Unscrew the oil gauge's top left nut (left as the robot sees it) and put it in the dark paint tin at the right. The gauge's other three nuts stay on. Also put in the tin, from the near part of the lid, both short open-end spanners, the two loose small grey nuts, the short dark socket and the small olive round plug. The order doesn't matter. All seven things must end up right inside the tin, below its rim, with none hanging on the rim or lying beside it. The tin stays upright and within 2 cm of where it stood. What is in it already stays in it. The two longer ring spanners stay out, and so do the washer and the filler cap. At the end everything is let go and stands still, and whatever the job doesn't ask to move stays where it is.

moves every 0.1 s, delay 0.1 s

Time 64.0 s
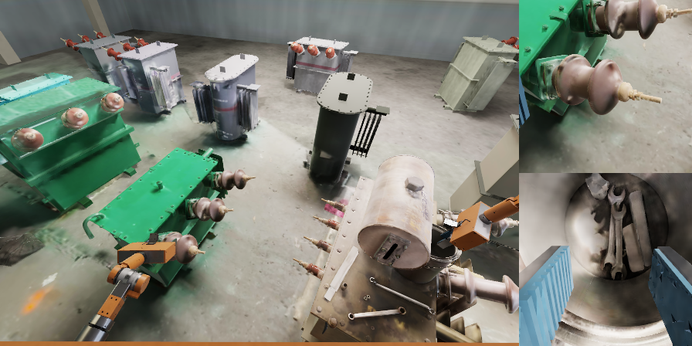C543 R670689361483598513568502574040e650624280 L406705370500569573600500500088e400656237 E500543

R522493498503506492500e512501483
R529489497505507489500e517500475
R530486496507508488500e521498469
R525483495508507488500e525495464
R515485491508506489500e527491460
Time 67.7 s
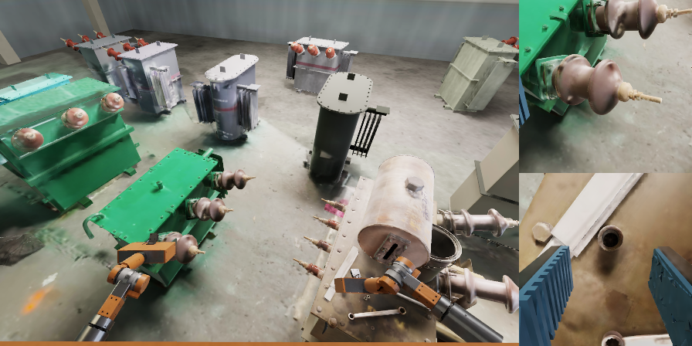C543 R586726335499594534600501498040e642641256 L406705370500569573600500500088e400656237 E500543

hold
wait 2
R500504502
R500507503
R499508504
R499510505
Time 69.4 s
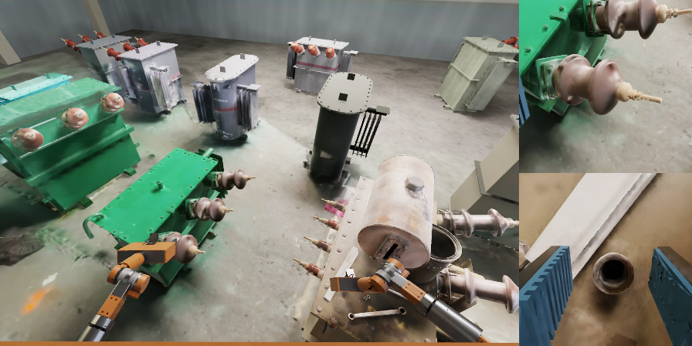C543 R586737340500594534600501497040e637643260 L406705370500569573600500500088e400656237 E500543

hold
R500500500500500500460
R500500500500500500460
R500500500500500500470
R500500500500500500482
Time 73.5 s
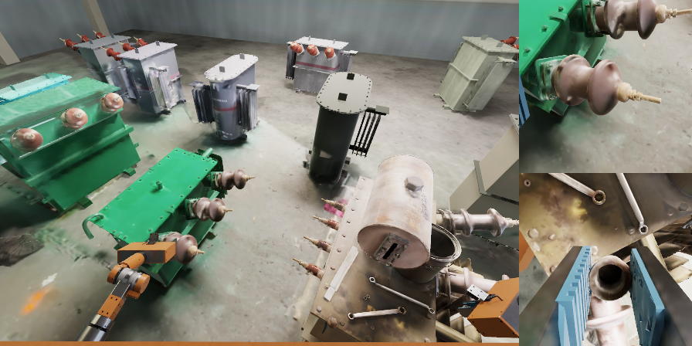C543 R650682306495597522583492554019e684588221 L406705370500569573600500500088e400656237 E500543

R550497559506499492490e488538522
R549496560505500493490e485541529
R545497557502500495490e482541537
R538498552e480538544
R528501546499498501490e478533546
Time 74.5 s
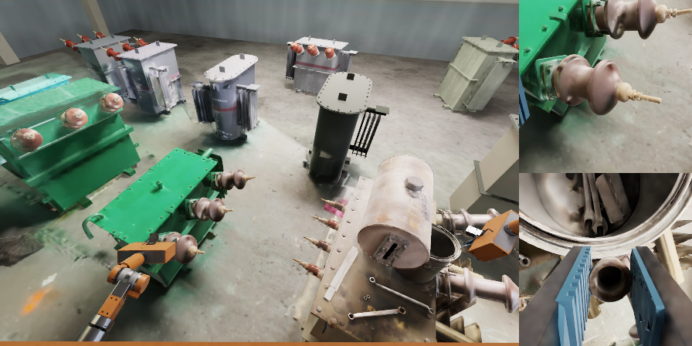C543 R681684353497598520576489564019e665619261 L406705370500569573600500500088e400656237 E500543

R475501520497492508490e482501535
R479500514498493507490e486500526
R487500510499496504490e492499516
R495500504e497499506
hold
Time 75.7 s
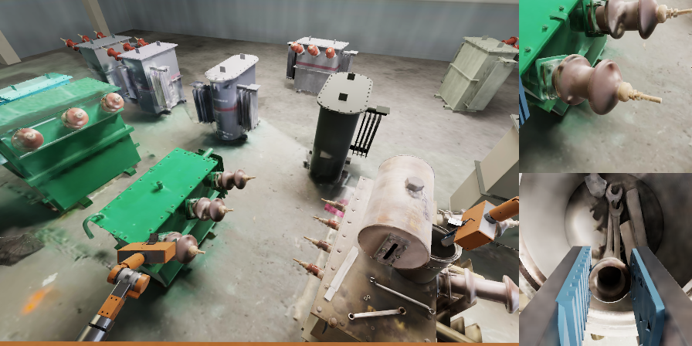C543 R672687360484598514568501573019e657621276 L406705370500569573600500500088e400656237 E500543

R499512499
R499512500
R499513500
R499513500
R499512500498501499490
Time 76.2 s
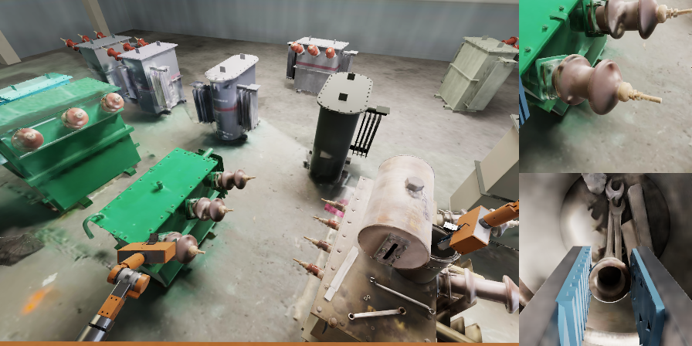C543 R671693360484598514568501573019e655622276 L406705370500569573600500500088e400656237 E500543

R499512500497501498490
R499512501497500497490
R500513500497500497490
R499512500497500497490
R500512500497500497490
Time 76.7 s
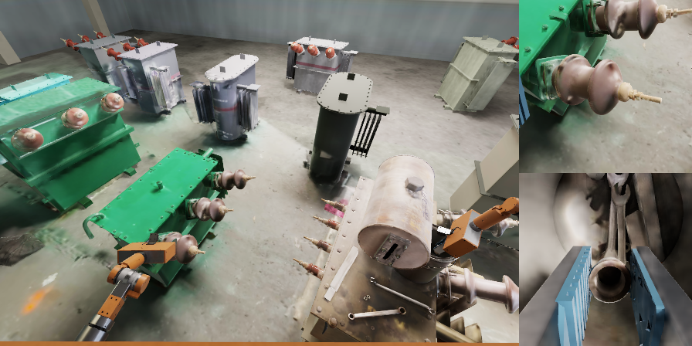C543 R671701360489599509569502573019e653623280 L406705370500569573600500500088e400656237 E500543

R500512501498500497490
R499513500498500497490
R499513499496500497490
R499513500495500496490
R499510501497500496490
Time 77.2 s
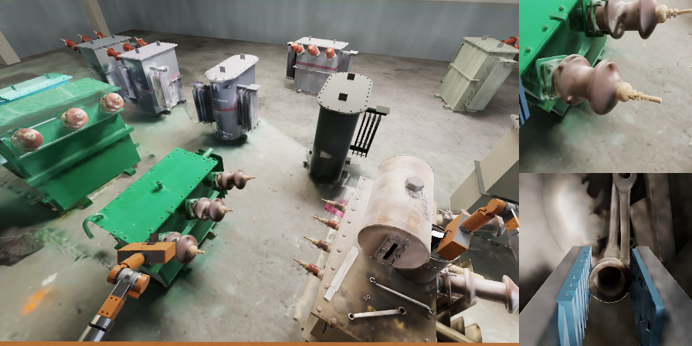C543 R672708359495600502569502573019e649623284 L406705370500569573600500500088e400656237 E500543

R499508501498500497490
R500504500499500499516
R499501500500500500516
R500500500500500500512
hold
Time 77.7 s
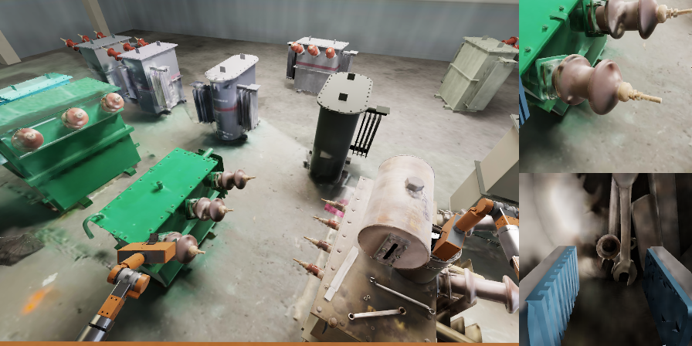C543 R671710360499600500568501573034e647623286 L406705370500569573600500500088e400656237 E500543

hold
hold
R499497500501501501500
R499494501502500502500
R499491502502500503500
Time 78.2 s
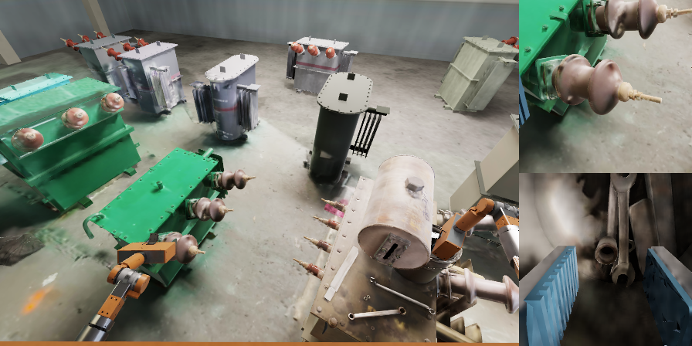C543 R671709360498600501569501573034e648623286 L406705370500569573600500500088e400656237 E500543

R499489502503500504500
R499488502504500504500
R500489500504500504500
R500489500505500505500
R500488500505500506500
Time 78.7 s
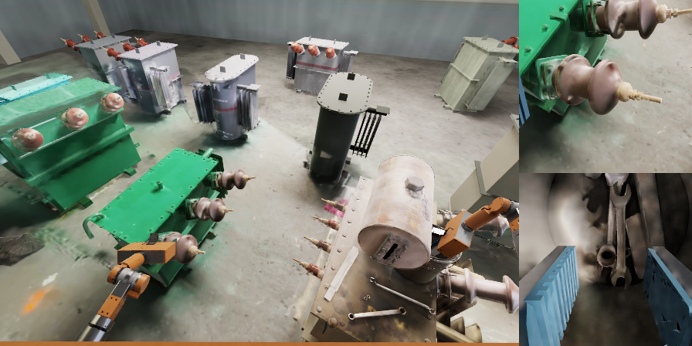C543 R670703361490599508569501573034e651623282 L406705370500569573600500500088e400656237 E500543

R500488500504500504500
R501488500503500503500
R501489500502500502513
R502488500501501500513
R501488499500500500510
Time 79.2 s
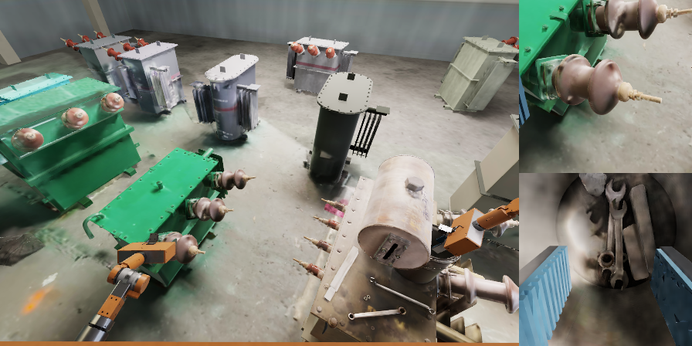C543 R670696361484598514569501573047e654623278 L406705370500569573600500500088e400656237 E500543

R501488499500500500505
R501488500
R501489499
R501490499
R501491500
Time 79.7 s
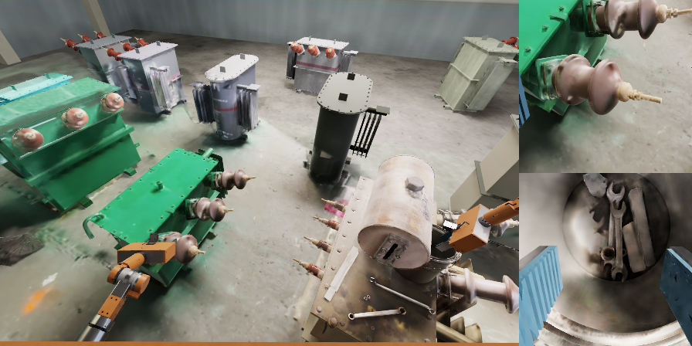C543 R671691360484598514569501573052e655622277 L406705370500569573600500500088e400656237 E500543

R501496500
hold
hold
hold
R503498500500500499500e502499498
R510494499502501496500e508498490
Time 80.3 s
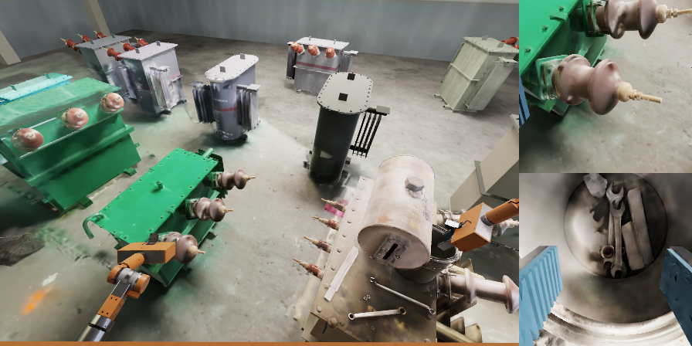C543 R671689360484598514569501573052e657621275 L406705370500569573600500500088e400656237 E500543

R518489496505502494500e516496478
R521484492507501492500e523492468
R518482485507500491500e528488460
R509484478506498492500e531482455
R496488470504496494500e532475453
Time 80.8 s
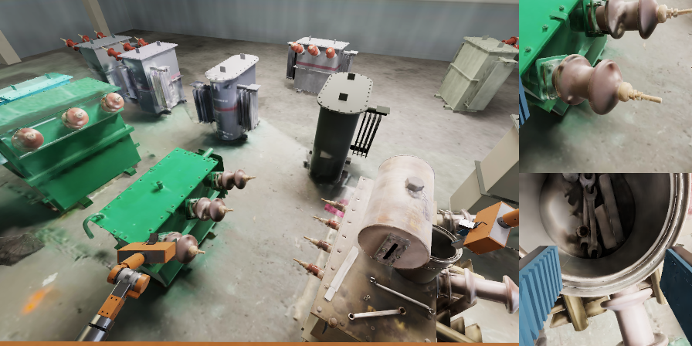C543 R678681357496597526569484571052e667616261 L406705370500569573600500500088e400656237 E500543

R482494459501495497500e531469451
R470501448498495501500e527465453
R461505439496495504500e524462456
R460509431493496505500e520461460
R460509428491497506500e515462467
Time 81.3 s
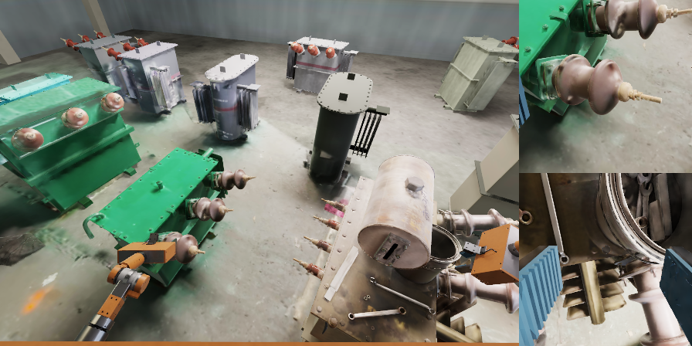C543 R660679328491597523563487577052e682598236 L406705370500569573600500500088e400656237 E500543

R463506436491498507500e511467475
R474504449492499505500e507474483
R486502469495500502500e504484490
R496501488e501494496
R500500498
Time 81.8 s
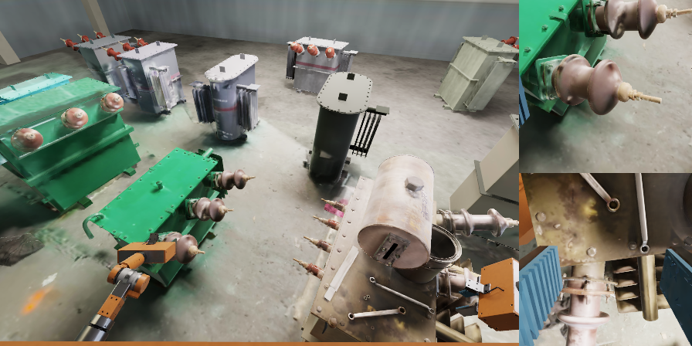C543 R648681307483598512562501579052e686586227 L406705370500569573600500500088e400656237 E500543

hold
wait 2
R496505500e499504501
R486519500499500500500e495518506
R472536500498500501500e489535513
R457550500497500501500e482549518
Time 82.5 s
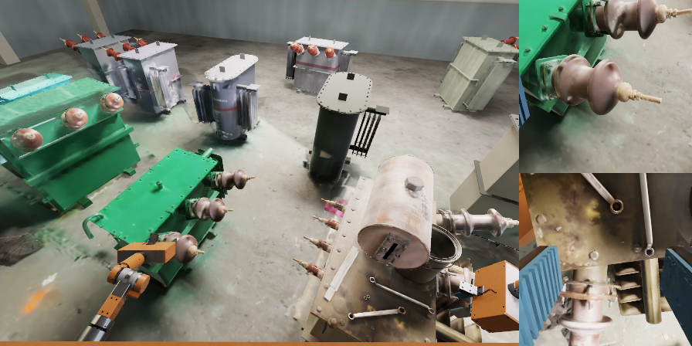C543 R644687307483598512562501578052e684592229 L406705370500569573600500500088e400656237 E500543

R442557500497499500500e474559523
R428559501497499501500e465564525
R417556502499498501500e456565525
R410549502e450561524
R410539501501498501500e447554521
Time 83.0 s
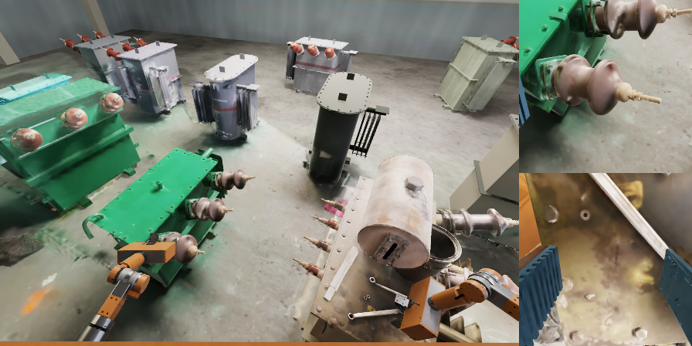C543 R610717307484598508561503579052e667622240 L406705370500569573600500500088e400656237 E500543

R412529502503498502500e446546518
R423519502503498502500e452536514
R441511501502498501500e462525510
R464505501e477514506
R485501500e491505502
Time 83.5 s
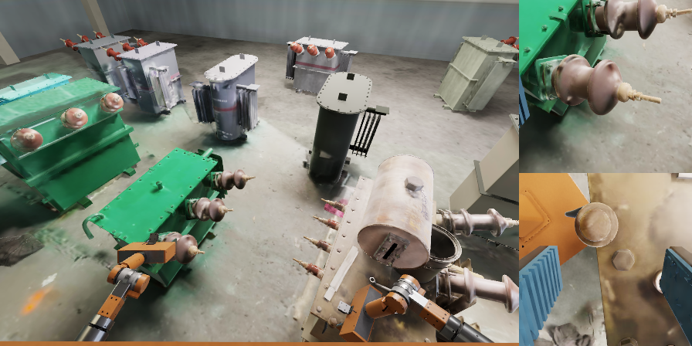C543 R571729308482598511559501581052e644642248 L406705370500569573600500500088e400656237 E500543

R498500500
hold
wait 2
R499504500
R498507501
R498510501501500500507
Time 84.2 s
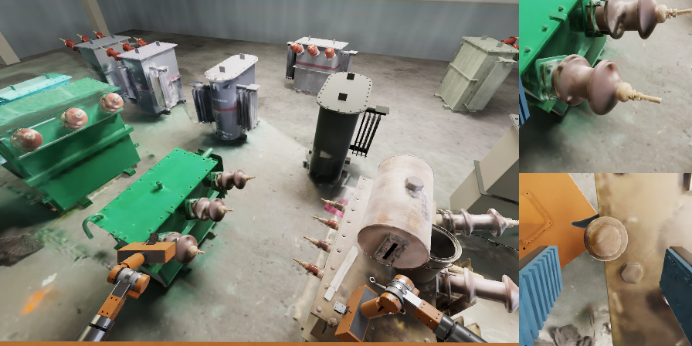C543 R571730308483598511559501581052e642643249 L406705370500569573600500500088e400656237 E500543

R497511501501501501507
R497511501500500501506
R497511501
R497511501
R498510501
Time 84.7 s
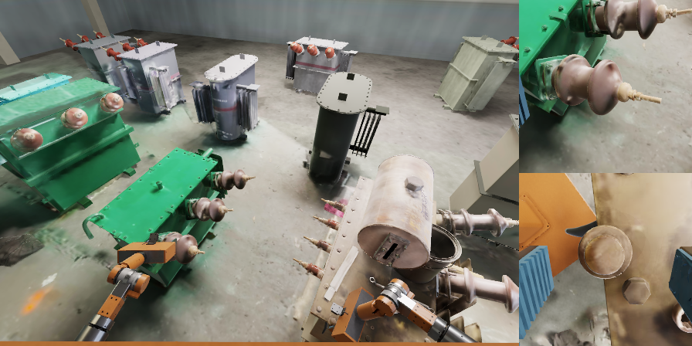C543 R569736309482598512560501580062e639644249 L406705370500569573600500500088e400656237 E500543

R498509501
R498510501
R499506501
R499504500
R499506501
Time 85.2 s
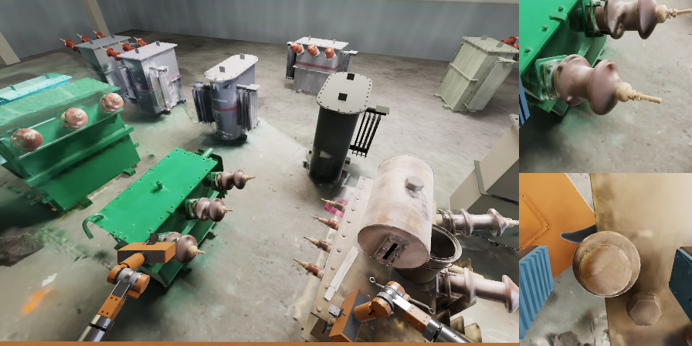C543 R569741309482598512560501580062e637645249 L406705370500569573600500500088e400656237 E500543

R499504501
hold
R500500500500500500460
R500500500500500500460
R500500500500500500460
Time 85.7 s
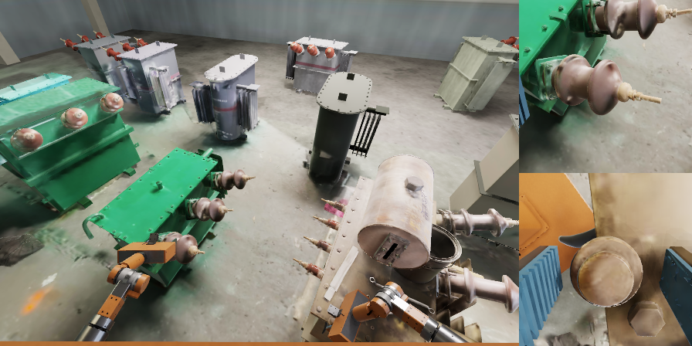C543 R568742309482598512560501580046e637646250 L406705370500569573600500500088e400656237 E500543

R500500500500500500461
R500500500500500500467
R500500500500500500468
R500500500500500500468
R500495500
R500490500
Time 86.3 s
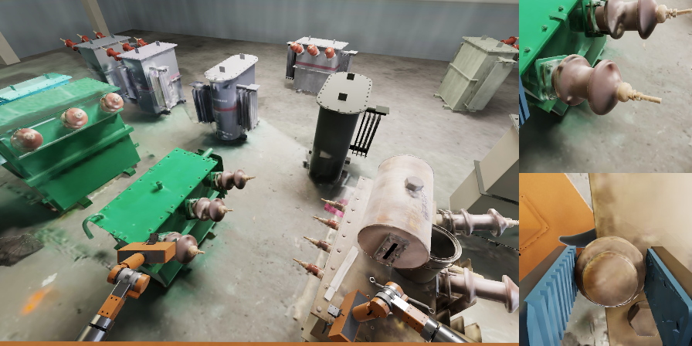C543 R568741309482598512559501581034e637646250 L406705370500569573600500500088e400656237 E500543

R500487500
R500487500
R500488500
R500488501
R500493501
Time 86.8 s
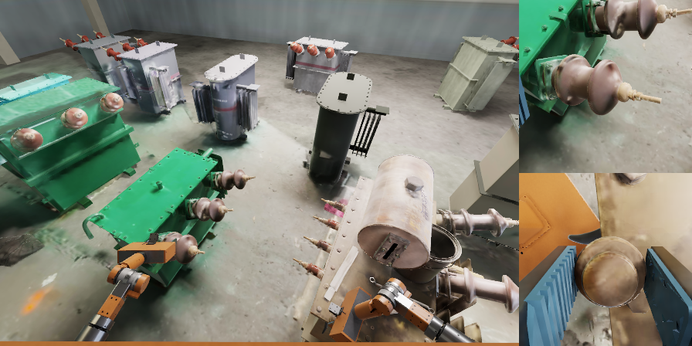C543 R568735309482598512559501581034e638645250 L406705370500569573600500500088e400656237 E500543

hold
hold
hold
R508500500499501500490e504498498
R531497500498504500490e517492492
R559490500496508500490e533482484
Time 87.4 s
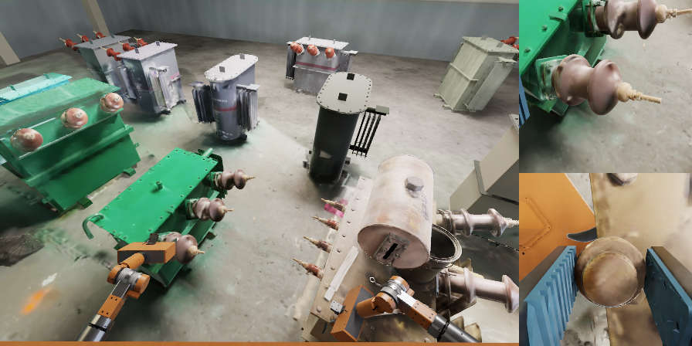C543 R571733310481598511560502580034e642643249 L406705370500569573600500500088e400656237 E500543

R583481501496510500490e544472479
R598470503497511500490e552461474
R606457505499512500490e554452472
R605443508501511500490e552444472
R600433510503509499490e547439474
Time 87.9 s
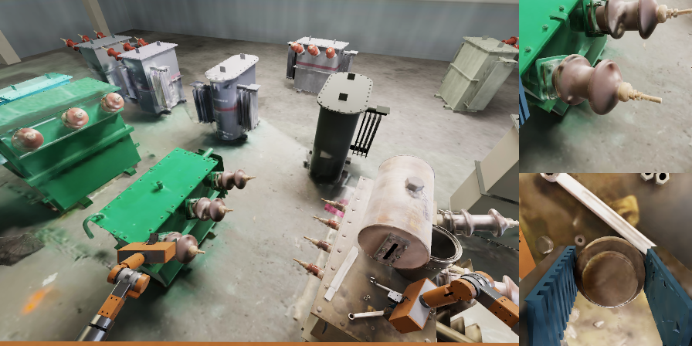C543 R618716311482598510575507566034e665624237 L406705370500569573600500500088e400656237 E500543

R587429511505506498490e539439477
R567433511506504498490e529445481
R549445509505502498490e520456486
R528466505503500499490e511473492
R511487502e504489496
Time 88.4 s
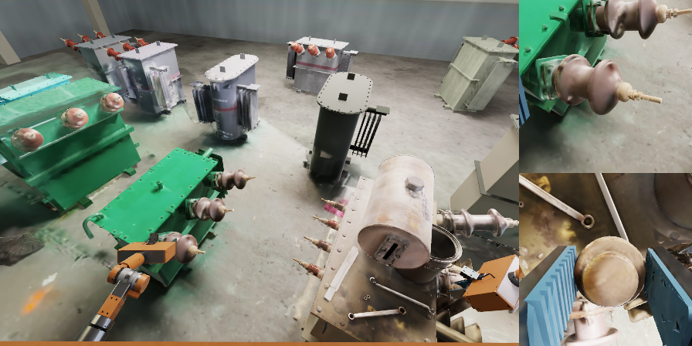C543 R654682318484596521580501560034e682598227 L406705370500569573600500500088e400656237 E500543

R503498500
hold
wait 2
R504500506501500499490e499504502
R517500521503499497490e495514509
R532500539505499494490e490525520
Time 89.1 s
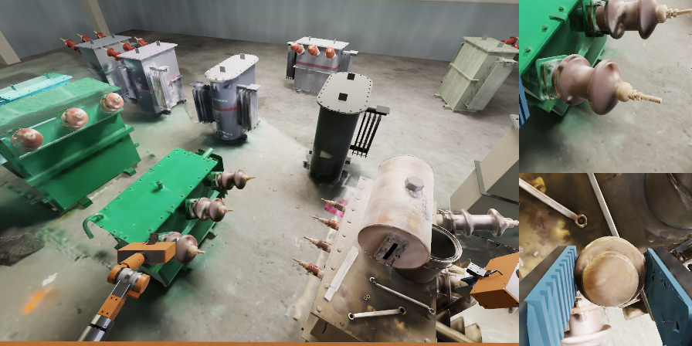C543 R658682320486597521579498561034e680600231 L406705370500569573600500500088e400656237 E500543

R541499551505499493490e485534532
R542499556503499494490e479538543
R536501555501499496490e475536553
R520503550499497499490e471531558
R505505543497495502490e469523560
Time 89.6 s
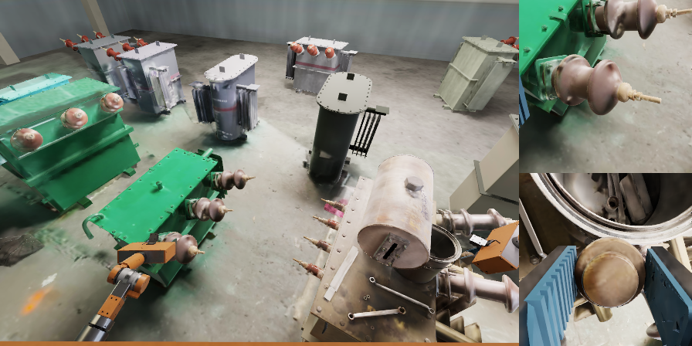C543 R678682345495597524576488563034e672614248 L406705370500569573600500500088e400656237 E500543

R490505536495494505490e469515559
R480505529494493507490e472507553
R478503522496493506490e478502540
R484502513498496504490e486501523
R494500505e495500509
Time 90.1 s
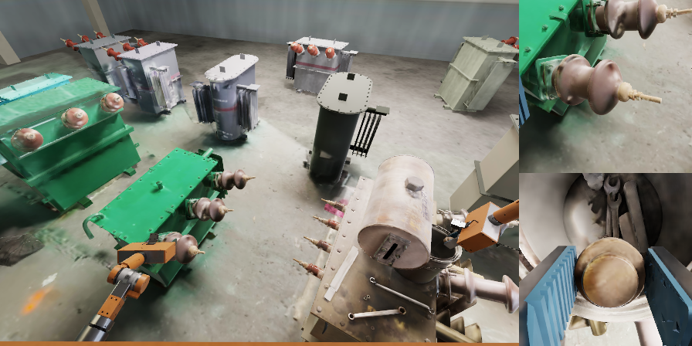C543 R671685360484598514569500573034e658621274 L405705370500569573600500500088e400656237 E500543

R498499502
hold
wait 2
R500504501
R500507501
R501510501
